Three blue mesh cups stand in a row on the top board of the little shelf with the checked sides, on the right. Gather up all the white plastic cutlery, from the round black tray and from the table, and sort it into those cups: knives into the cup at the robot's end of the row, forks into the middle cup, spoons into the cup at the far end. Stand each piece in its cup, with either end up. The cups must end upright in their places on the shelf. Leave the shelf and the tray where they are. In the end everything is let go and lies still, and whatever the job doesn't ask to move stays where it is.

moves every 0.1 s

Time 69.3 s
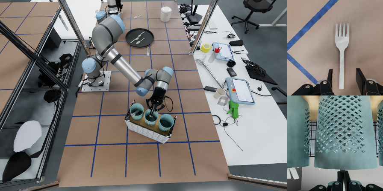C561 R509681313463530412592501462007 L411743735500600500576500435040

R501502501
hold
hold
hold
hold
R500499500500500500533
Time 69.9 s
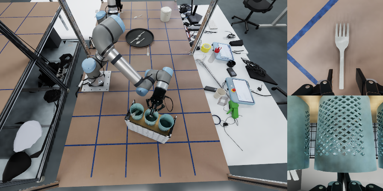C561 R509682313463530412592501462007 L411743735500600500576500435040

R500499500500500500533
R501494502504500498533
R502488504508500497533
R502485505510500495524
R502481507513500494509
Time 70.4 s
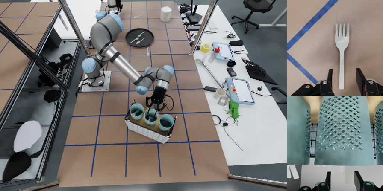C561 R510680314464535413593502462041 L411743735500600500576500435040

R502479507514501493500
R502480507514501493500
R501484506511501495500
R500489504507500496500
R500493502504500498500
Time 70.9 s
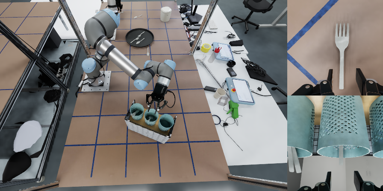C561 R511676316466547419592502462040 L411743735500600500576500435040

R500496501
R500497500
R499498499
R499498499
hold
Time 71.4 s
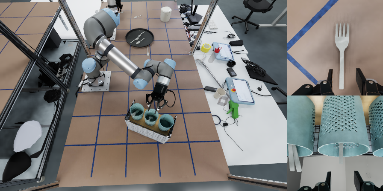C561 R511675316466549419593501462040 L411743735500600500576500435040

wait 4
R503501503
R510505510500499497500
R521510522501498494500
R535518538502496491500
R550526555504495487500
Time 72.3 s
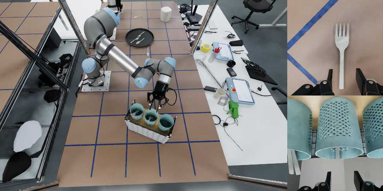C561 R514676320470550419593497463040 L411743735500600500576500435040

R562534574505494483500
R572541594507493480500
R558534578506494483500
R562538594508494481500
R564542612510494480500
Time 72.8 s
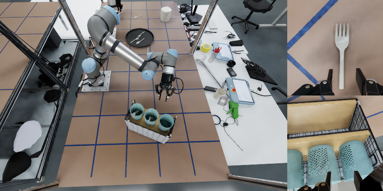C561 R533686344485559421593482469040 L411743735500600500576500435040

R551535594509495484500
R555541617511495481500
R539531589509497486500
R542538616512497484500
R542545644516497482500
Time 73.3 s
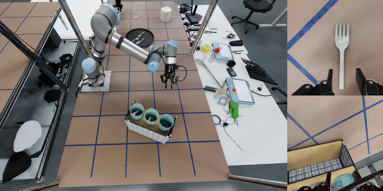C561 R547696375500569427590468470040 L411743735500600500576500435040

R533538622514498485500
R530543649517498484500
R519533612513499489500
R514539641517499488500
R508530608513499491500
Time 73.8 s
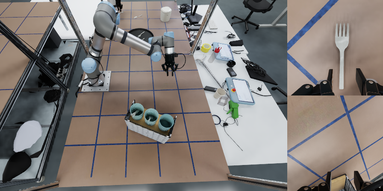C561 R555707415513578439585460466040 L411743735500600500576500435040

R501537641517500490500
R498529609513500493500
R488536642518501492500
R488528610514501495500
R475534641518502494500
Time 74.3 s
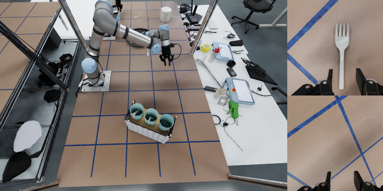C561 R554716452520586453581458459040 L411743735500600500576500435040

R478527609514502496500
R463532638517503497500
R468525606513502498500
R451531633517504499500
R460524602513503500500
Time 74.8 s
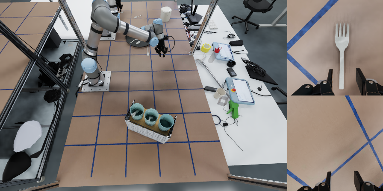C561 R544724488523591466578462451040 L411743735500600500576500435040

R441529626516504501500
R452522596512503502500
R433526617515504503500
R446520589511504503500
R426523607513505505500
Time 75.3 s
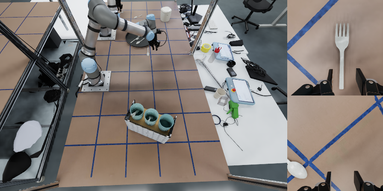C561 R528730520520596479577471443040 L411743735500600500576500435040

R441518581510504504500
R422521596511505506500
R407523604512506508500
R421519585510505507500
R409520588510506508500
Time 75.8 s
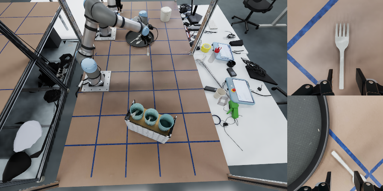C561 R505736548514599490575483436040 L411743735500600500576500435040

R404519585509506509500
R423515565507505507500
R418515563506505508500
R420514557505504508500
R421513553504504508500
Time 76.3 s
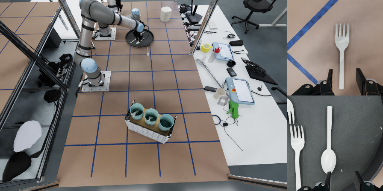C561 R481740568506600497572494431040 L411743735500600500576500435040

R429511545504504507500
R444509533503503506500
R462507521501502504500
R477505512500501503500
R487505505
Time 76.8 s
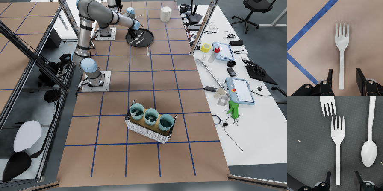C561 R466742577501600500571500429040 L411743735500600500576500435040

R493503503
R495503501
R497503501
R497503500
R498502500
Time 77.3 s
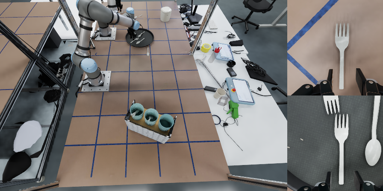C561 R464742578500600500570500429040 L411743735500600500576500435040

hold
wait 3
R501505499
R501511499
R500516499
R500520499
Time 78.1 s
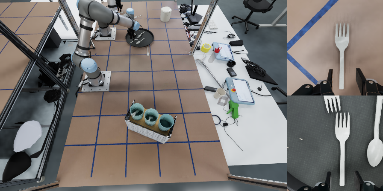C561 R464744578500600499570500429040 L411743735500600500576500435040

R500517499
R500516499
R501514499
R501511499
R501508499
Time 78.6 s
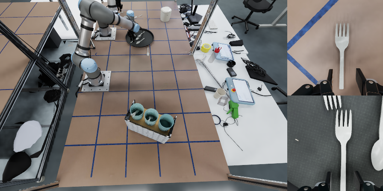C561 R464749578500600500570500429040 L411743735500600500576500435040

R501505499501501500460
R501503499501501500460
R501502499500501500460
hold
R500500500500500500471
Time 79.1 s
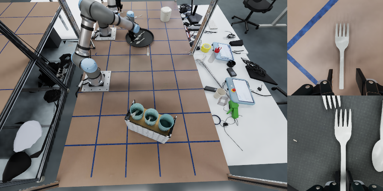C561 R464750578500600500570500429011 L411743735500600500576500435040

R500500500500500500486
R500493500500500500493
R500487500500500500493
R500482500500500500493
R500476501
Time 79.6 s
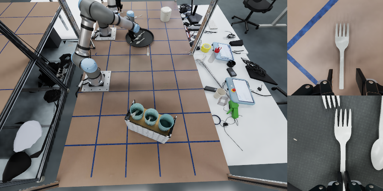C561 R464749577499600500570500428007 L411743735500600500576500435040

R501473501
R501474501
R501480501
R501485501
R500490501
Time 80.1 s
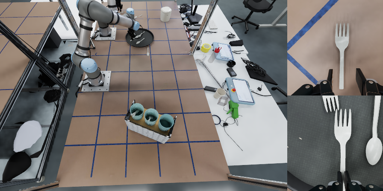C561 R464743577499600500570500428007 L411743735500600500576500435040

R500493501
R500495501
R500496501
R500496501
R500497501
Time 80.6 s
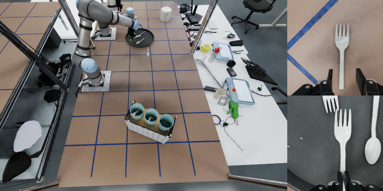C561 R464742578500600500570500428007 L411743735500600500576500435040

hold
hold
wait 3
R505500497
R520498487498499498493
R544494472496499496493
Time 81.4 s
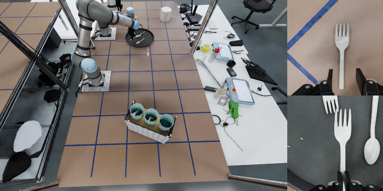C561 R465741577500600500570500429007 L411743735500600500576500435040

R574489450493499494493
R602482425490498492493
R587484434492499493493
R604479411489498493493
R578483431491499495493
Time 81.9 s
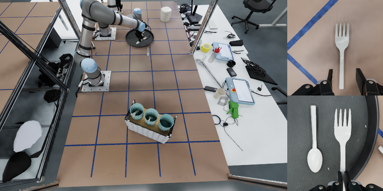C561 R491737559507599491571489431007 L411743735500600500576500435040

R597476402487498495493
R574481422490499496493
R594473387486498496493
R572478409489499497493
R589468369484498498493
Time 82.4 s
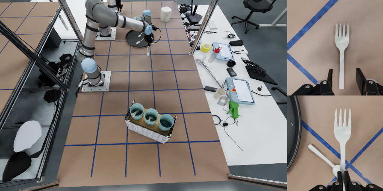C561 R517730532512597480572477434007 L411743735500600500576500435040

R568474396487499499493
R581464353482499500493
R560471383485499501493
R544478411489499501493
R549467373484499503493
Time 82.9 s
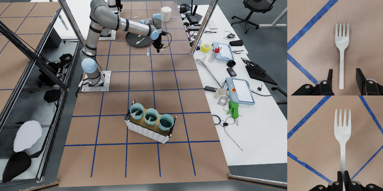C561 R538722498513593465572467439007 L411743735500600500576500435040

R537474400488500503493
R545458344481500506493
R533466374485500505493
R524474402489500504493
R521462364485501508493
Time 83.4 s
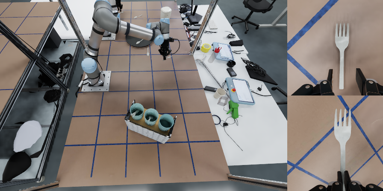C561 R549712462510587452574461445007 L411743735500600500576500435040

R514470392488501507493
R510453338482502512493
R505461370486502510493
R502470401489501508493
R491458367487502513493
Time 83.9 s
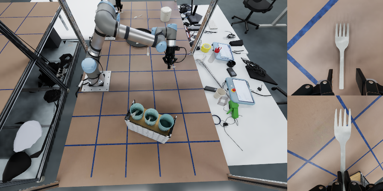C561 R553701425501580439577461450007 L411743735500600500576500435040

R491467396490502511493
R476450348486503517493
R478459379489503514493
R461445346486504520493
R467457382490504516493
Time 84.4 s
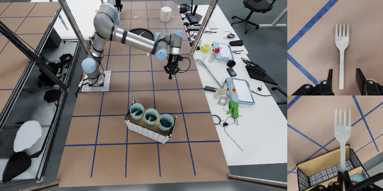C561 R548688386489570430582466453007 L411743735500600500576500435040

R449445357489505521493
R458458392492505517493
R441448373491506521493
R453460404493505516493
R437451390493506520493
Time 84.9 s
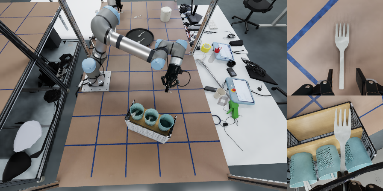C561 R535674350472559424585478452007 L411743735500600500576500435040

R451463418495505516493
R438456408496506519493
R430452406496507521493
R442461425497506517493
R440461429498506517493
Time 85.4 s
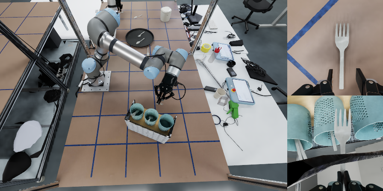C561 R518662323458549424585491447007 L411743735500600500576500435040

R447466440499506514493
R456473453499505511493
R469481467499504508493
R480488480500502505493
R489494489500501503493
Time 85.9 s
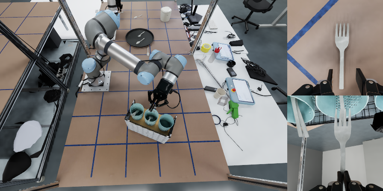C561 R507654311449543425583500444007 L411743735500600500576500435040

R494497494
R497498497
R498499498
R499500498
R499500499
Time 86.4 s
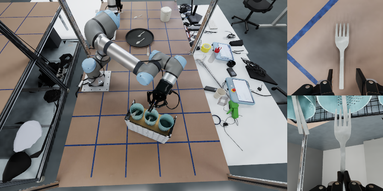C561 R506654309449542425583501444007 L411743735500600500576500435040

hold
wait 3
R504528504497501502493
R508578514490501507493
R509603521487500509493
R508592520489500508493
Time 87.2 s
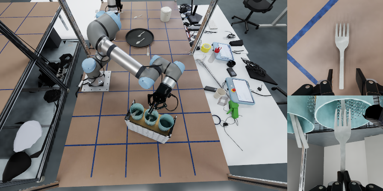C561 R507666311446536424582500443007 L411743735500600500576500435040

R505567516492499506493
R503539510495499504493
R502521505498499502493
R502511503
R501506501
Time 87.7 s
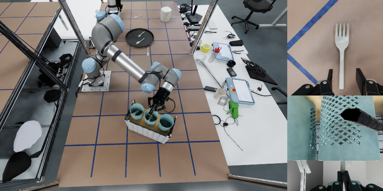C561 R507679314446530421582500443007 L411743735500600500576500435040

R501503501
hold
hold
hold
hold
hold
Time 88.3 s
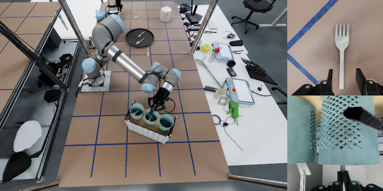C561 R508680315446529421583501444007 L411743735500600500576500435040

R500499500500500500533
R500499500500500500533
R501494502503500497533
R503489504507501495533
R503485505509501493524
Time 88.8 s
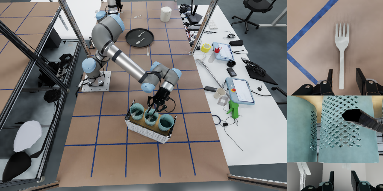C561 R508679315446532422583501444036 L411743735500600500576500435040

R504481506511501491509
R504479506513500490500
R504480506513500490500
R503484505510500493500
R502489503506500495500
